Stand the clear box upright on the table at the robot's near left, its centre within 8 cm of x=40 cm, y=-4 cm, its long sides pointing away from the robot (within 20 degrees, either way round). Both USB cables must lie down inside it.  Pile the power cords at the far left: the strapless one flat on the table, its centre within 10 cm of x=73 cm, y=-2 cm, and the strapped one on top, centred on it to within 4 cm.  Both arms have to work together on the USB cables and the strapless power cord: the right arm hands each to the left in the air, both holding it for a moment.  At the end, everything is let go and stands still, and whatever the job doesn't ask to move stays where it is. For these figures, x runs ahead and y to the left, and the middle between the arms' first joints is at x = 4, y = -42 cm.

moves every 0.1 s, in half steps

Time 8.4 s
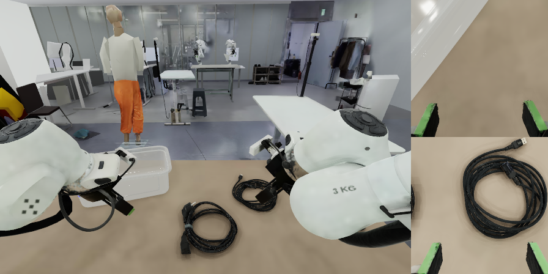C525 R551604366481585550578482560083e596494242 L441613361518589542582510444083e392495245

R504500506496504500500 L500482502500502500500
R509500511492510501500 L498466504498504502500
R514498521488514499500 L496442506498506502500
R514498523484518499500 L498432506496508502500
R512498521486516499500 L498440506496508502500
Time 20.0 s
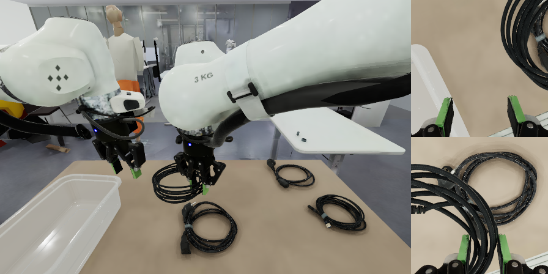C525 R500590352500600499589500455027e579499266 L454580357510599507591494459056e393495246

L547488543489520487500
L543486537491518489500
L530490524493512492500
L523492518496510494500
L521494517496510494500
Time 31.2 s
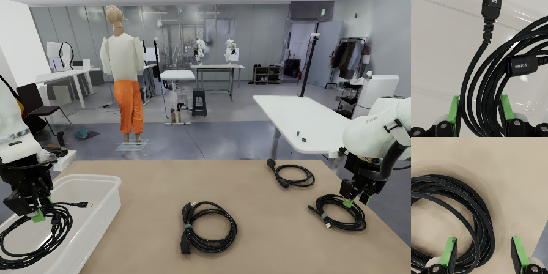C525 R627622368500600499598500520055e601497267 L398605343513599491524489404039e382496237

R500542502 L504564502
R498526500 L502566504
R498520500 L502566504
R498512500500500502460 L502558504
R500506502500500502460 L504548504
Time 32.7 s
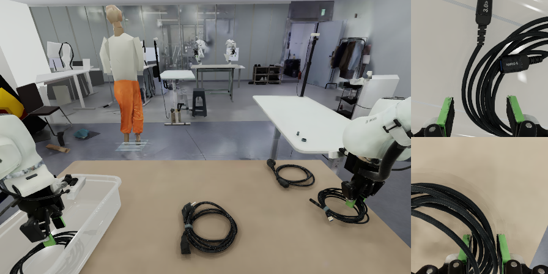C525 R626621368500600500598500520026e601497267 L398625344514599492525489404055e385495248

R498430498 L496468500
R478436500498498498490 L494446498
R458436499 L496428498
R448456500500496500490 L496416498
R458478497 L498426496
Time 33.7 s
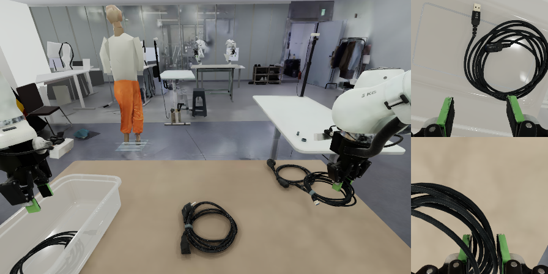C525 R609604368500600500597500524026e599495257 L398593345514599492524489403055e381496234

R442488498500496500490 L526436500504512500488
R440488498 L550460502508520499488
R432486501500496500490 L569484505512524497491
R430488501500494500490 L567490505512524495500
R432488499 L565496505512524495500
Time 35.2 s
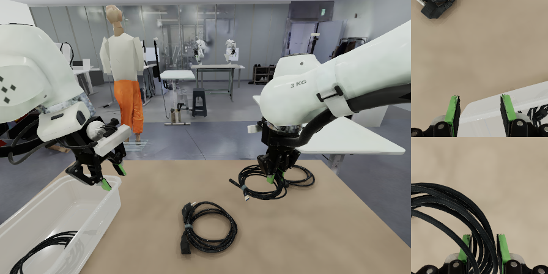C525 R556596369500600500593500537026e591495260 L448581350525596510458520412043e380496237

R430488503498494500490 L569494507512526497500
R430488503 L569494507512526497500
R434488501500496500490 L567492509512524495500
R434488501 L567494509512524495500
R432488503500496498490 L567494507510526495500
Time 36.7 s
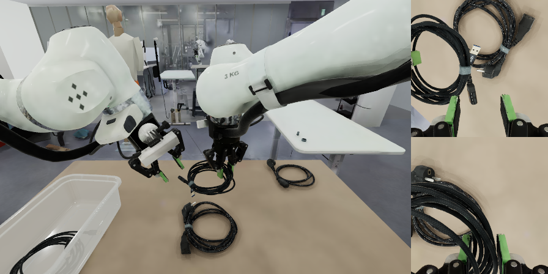C525 R519591370500600500590500544026e581500270 L484578354538591515425540447043e390495249

R486496501 L514498501502506498500
R486496501500498500490 L512498501
R486496501 L512500501502504498500
R488496501 L512500501
R492496501 L508500501
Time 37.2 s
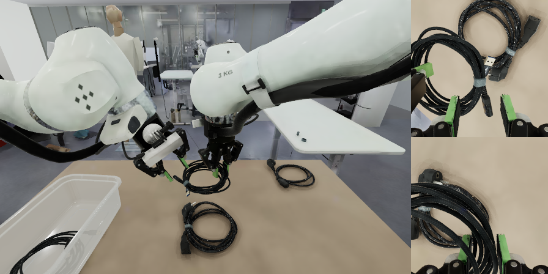C525 R515590370500600500589500545026e580501271 L487578354540590515424542450043e391495250

hold
hold
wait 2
L504512500
L510526503
L519544507500502500500
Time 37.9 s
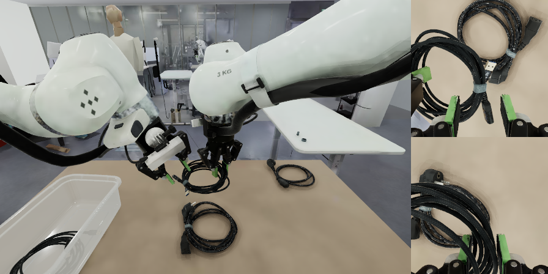C525 R515590370500600500589500545026e579501272 L488581355540591515424541450043e392495252

L521546509
L514532505
L510522505498500500500
L508520503
L510522505
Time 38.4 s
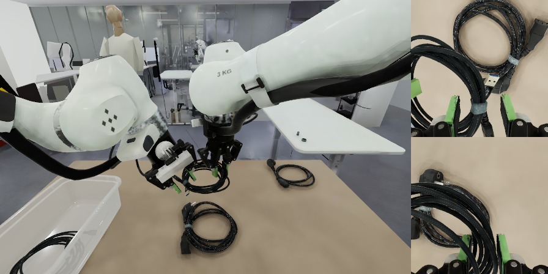C525 R515590370500600500589500545026e579501272 L491589356539591513423540450043e397496256

L510516503
L506510502
L504512502
L506514504
L508514503
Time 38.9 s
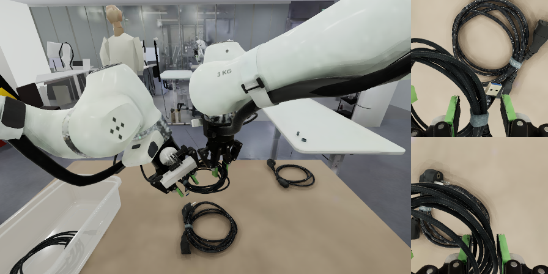C525 R515590370500600500589500545026e579501272 L493593356540591513423541450043e399496258

L506508502
L504504502500500498460
L502502502500500498460
L500502502500500500461
L500502502500500500470
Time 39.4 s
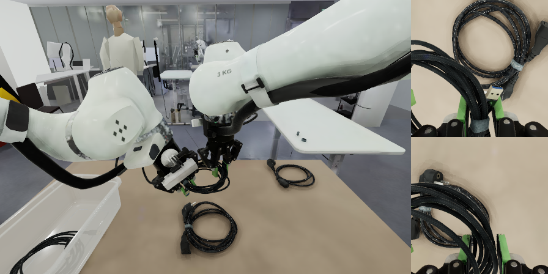C525 R515590370500600500589500545026e579501272 L494594356540591513423541450023e400496258

L500500502500500500478
L500500502500500500478
L500500502500498500478
hold
hold
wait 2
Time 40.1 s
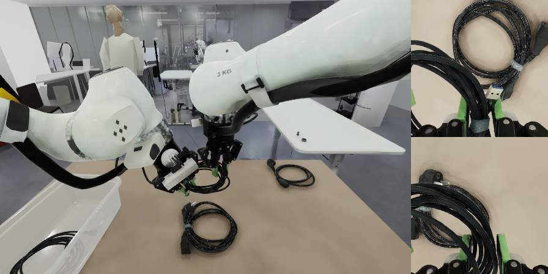C525 R515590370500600500589500545026e579501272 L494594356540591513424541450022e400496258

R500500498498500500516
R500500498498500500516
R500496498498500500516
R502494502502498500510 L500500498500502500480
R504478504 L502498494500502500480
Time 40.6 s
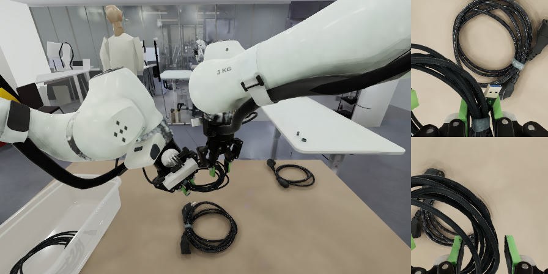C525 R515589370500600500589500545042e580501272 L494594357540591514424541450020e400496258

R506462502 L502498496500502500480
R508440503 L492498495500498500490
R513432507 L480500495498494502490
R513440507 L476498498
R529458516498502500500 L470498498498492502490
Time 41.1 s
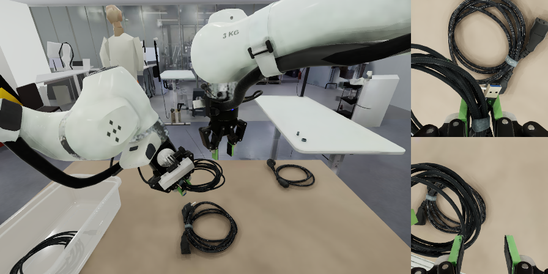C525 R517574371500600500589500545042e581500270 L490594356539591514425540447020e398496257

R546470525 L464498495496488502490
R563488536500504500500 L451500493496488504490
R560500532500506500500 L451496493498488504490
R558516528500506500514 L451498493498486502490
R558520530500506500514 L451498491496486502490
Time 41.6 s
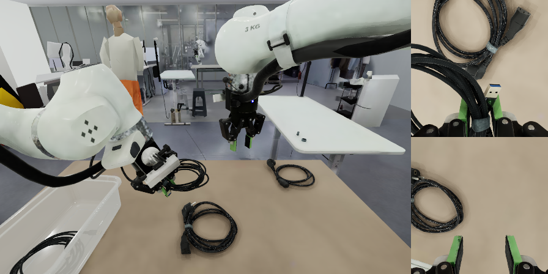C525 R533573379500600499592500540048e584500271 L479593355535592515432536437020e392495252

R556526530502508500511 L451498493496486504490
R554528530502508500500 L452498495496486504490
R556528530500506500500 L453498493498486504490
R558526530500506500500 L451500493496486502490
R554526532502508500500 L451498493496486504490
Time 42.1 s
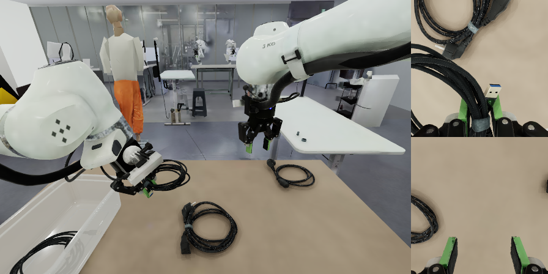C525 R548580386500600499595500532055e586500274 L466593354530594516440532427020e387495247

R554526530502508500500 L451498493496488504490
R556528530500506500500 L451498493498486504490
R558526530500506500500 L451498491498486502490
R554526530500508500500 L451498493496486504490
R554526530502508500500 L453498493496488504490
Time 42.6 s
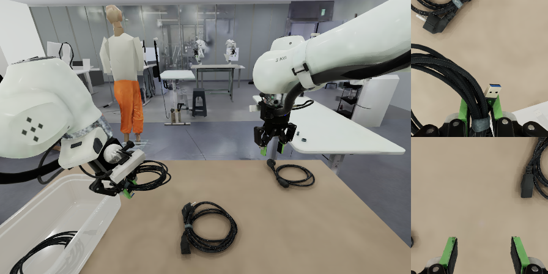C525 R562587393500600499597500524055e588502278 L453592353525595517449528418020e383496241

R556526532502506500500 L454496495496488504490
R556526532500506500500 L453498491496486502490
R554526530500508500500 L451498491496486502490
R554526532500508500500 L451498493498486504490
R558526530500506502500 L451498493498486504490
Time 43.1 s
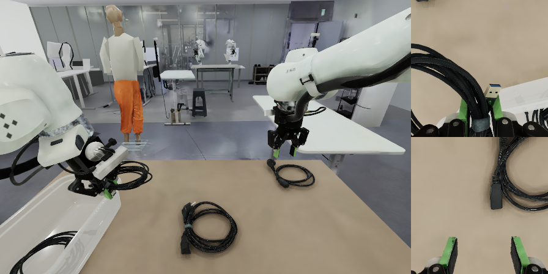C525 R577594400500600499599500517055e590505284 L441591351521596517460524412020e380496235

R558526532500506502500 L453498493496486504490
R556526532502508500500 L453498493496486502490
R554526530502508498500 L454498495496488504490
R554526530500506500500 L451498493496488504490
R558524532500506500500 L451498493496486502490
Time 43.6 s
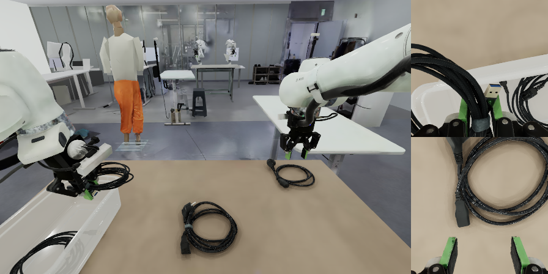C525 R592601408500600499600500509055e592509291 L428591350516598515471519406020e379497231

R558526532500508500500 L451498493498486502490
R556526530500508500500 L451500493498486504490
R556526532500506500500 L453498493496486504490
R554524530502506500500 L458498495496488502490
R531514520 L472498496498494502490
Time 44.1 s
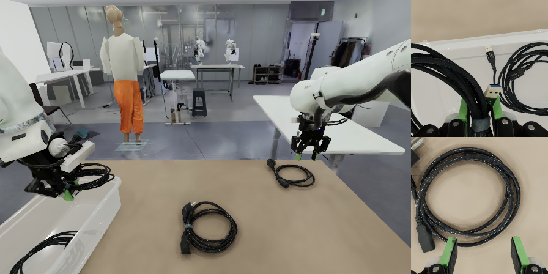C525 R606608415500600500600500502055e596515299 L416590349512598514482516403020e378498227

R525510516500502500500 L480498495498494502490
R527510516500504500500 L482500495498494502490
R533514516 L480500497
R525512512500502500500 L484498499500496500490
R513504509 L490500499
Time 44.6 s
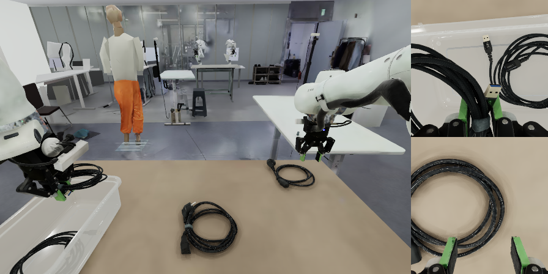C525 R612610418500600500600500499055e597518302 L412590348510599514487515402020e378499225

R513506509 L490500499498498502490
R515506507500502500500 L490500497498498502490
R517506509 L488498499
R515506507 L490500499500496500490
R515506507 L490500499
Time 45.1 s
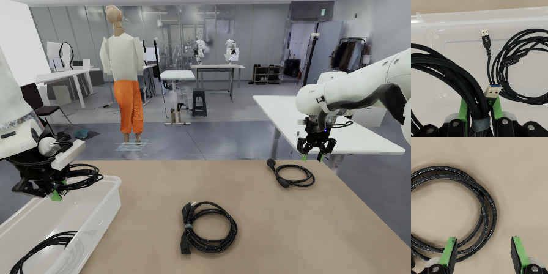C525 R615612419500600500600500497055e598520303 L410590348509599513489514402020e378499225

R512504505500502500500 L492500499
R508502503 L494500498
hold
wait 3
R502514502 L494514498500504504490
R502528502 L488526499500510506490
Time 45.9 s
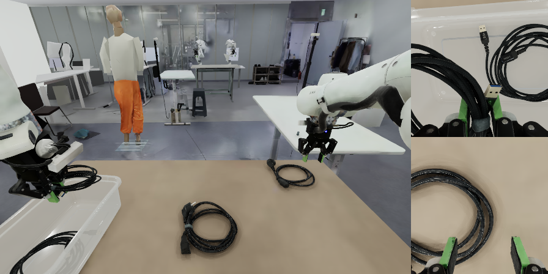C525 R616614420500600499600500496055e599521305 L408592347508599513487514402020e378499225

R502548504 L490548501500508504490
R502558504 L492562505500504502490
R500552502 L498570504
R500540502 L500566504
R498526502 L500562502
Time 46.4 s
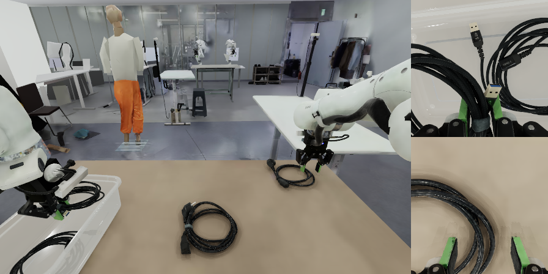C525 R617626420500600499600500496055e598525307 L407608347506599512484513402020e380497231

R498522502 L500564502
R498514502500500500460 L500556504
R500506500500500500460 L502548504
R500498500502500500460 L502532504
R500500500502500500460 L502524502
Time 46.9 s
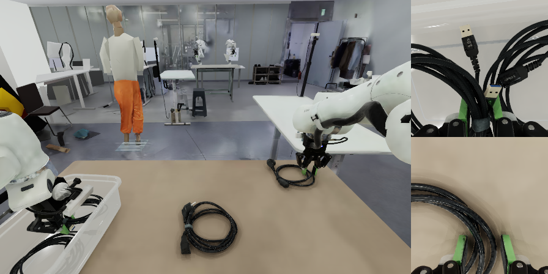C525 R617628420500600499600500497031e598526308 L407620347506599512484513402020e383496238

R500500500500500500465 L502512502500500500516
R500500498500500500472 L502506502500500500516
R500500500500500500472 L502502502500500500516
R500500500500500500472 L502502502500500500508
R500480500
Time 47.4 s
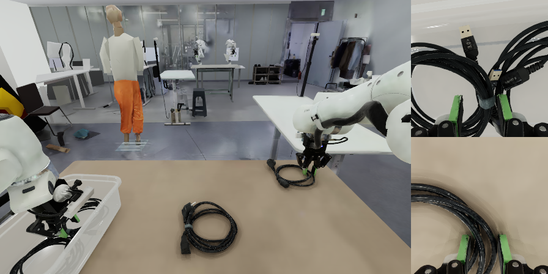C525 R617628420500600500600500497028e598525308 L407621347506599513483513402036e383496239

R500460500
R498434498 L500488500
R498426498 L500474498
R498430500 L498466494
R479434493 L497446492
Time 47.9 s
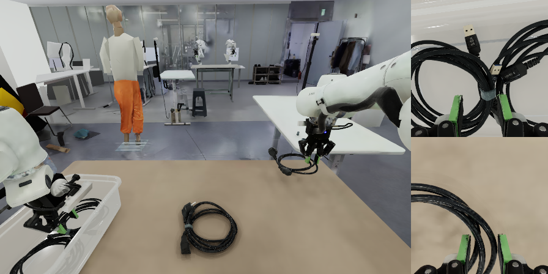C525 R616614420500600500600500497028e599521305 L407617347506599513483514402036e382496237

R461436487 L496428494
R451456481500502500490 L498416494
R457480483 L498426494
R465496486500504500490 L498434498
R477494494 L498456498
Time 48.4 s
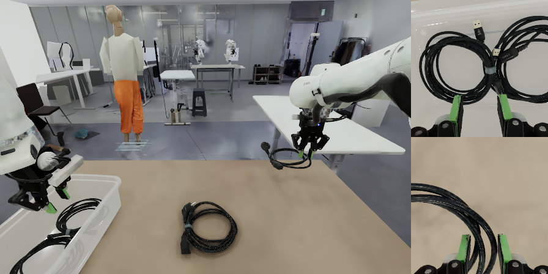C525 R605605416500600499600500495028e595516300 L406596347506599513483514402036e378498226

R471488490 L508454501498494498505
R463492485 L519448507498490498505
R455492485500502500490 L521438511498490498500
R447490484502504500490 L535462518494480496500
R445488482502504500490 L550488528492470495500
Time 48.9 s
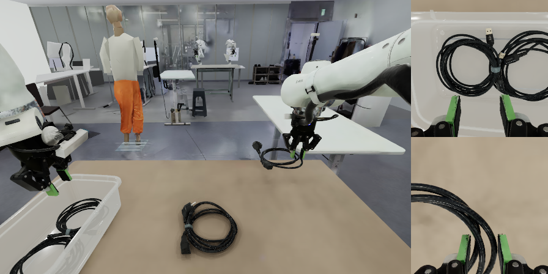C525 R595603413500600499600500493028e593513296 L410585349507599512495512401041e379498226

R434488477502504500490 L563496538492468495500
R434486477 L563490538494468494500
R438488478500504500490 L556486532493466492500
R438488480 L558490532492466495500
R436488478500504498490 L561492536492468495500
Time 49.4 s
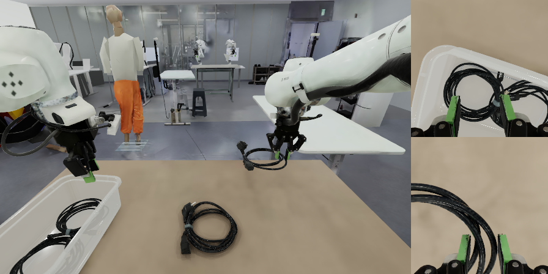C525 R576600407500600499600500490028e588509291 L428583360510599508529504405041e388495242

R438486476 L561490536492468495500
R438486476500504500490 L559490534491466493500
R438486478 L559490534492466495500
R438488478500504500490 L559490534494468494500
R436488476500506500490 L561490534494468494500
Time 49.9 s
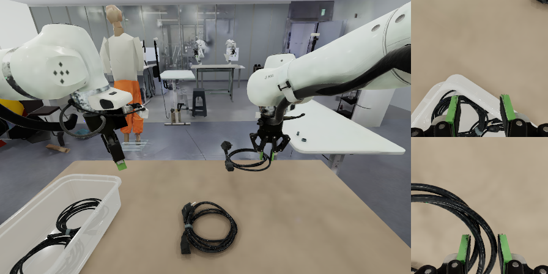C525 R559597401500600499599500487028e584507287 L444581369513599505558496419041e395496255

R436486476 L559488534491468493500
R438486478500504500490 L559490536491468493500
R438486478 L559490536492466495500
R436488478502504500490 L561490534492466495500
R436486478 L561488534492468495500
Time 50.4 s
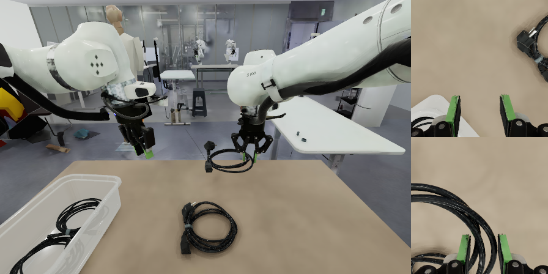C525 R541594395500600500599500484028e581507284 L459579379518598503580487442041e401498267

R436486478500504500490 L559490536494468494500
R438488480 L559490534494466494500
R441488482500504500490 L556490532493468492500
R463492491 L533494520494482496500
R471492492 L525496514496488496500
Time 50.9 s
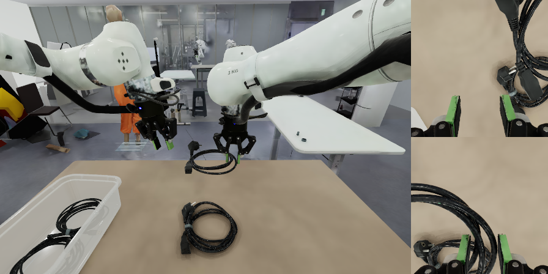C525 R528592390500600500598500482028e577507283 L472577387521598503591481464041e407502276

R473492494 L525492514496484496500
R465492490500502500490 L529492516498484496500
R471494492 L523498512496488498500
R486496499 L515498507498494498500
R488496499 L510496505498496498500
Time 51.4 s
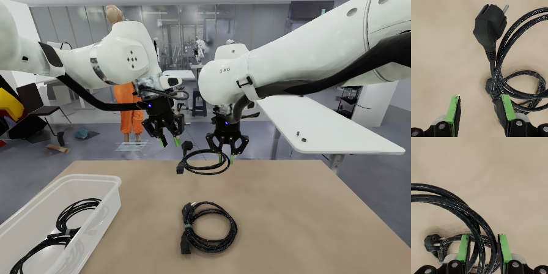C525 R521591388500600500598500481028e576507283 L477576390523597504594479474041e409504280

R486496499 L508496503498494498500
R484496497500502500490 L510498503
R486496497 L510498503498496500500
R488496497 L510498503498496500500
R486496497 L506498504500496500500
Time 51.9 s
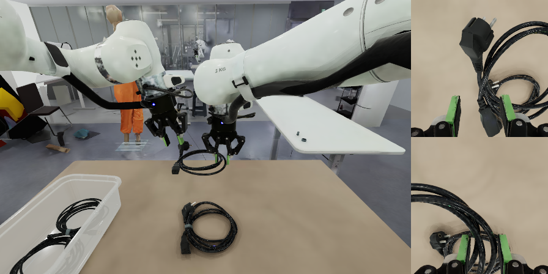C525 R518590386500600500598500480028e575507283 L479576391523597503595478479041e410505281

R492496501
R498498502
R500498504
hold
hold
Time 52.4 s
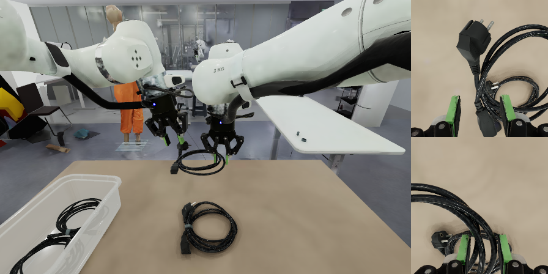C525 R517590386500600500598500480028e574507283 L480576391523597504595478479041e410505282

hold
hold
hold
L504514500
L508528499498500500500
